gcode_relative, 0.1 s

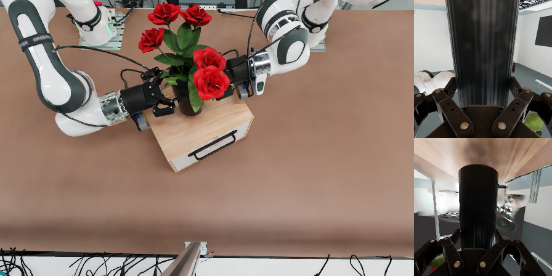R 505 -38 388, -37 93 2, -93 -37 -1, 89. L 492 -2 380, 30 -95 -2, 95 30 1, 89. Camera 894 47 1022, -33 -1 -94, -1 100 -1

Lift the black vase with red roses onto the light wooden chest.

T1 G91 G1 X0.5 Y0.9 Z-2.6
T2 G91 G1 X0.6 Y1.1 Z-2.5 A0.1 B0.0 C-0.1 S88.2
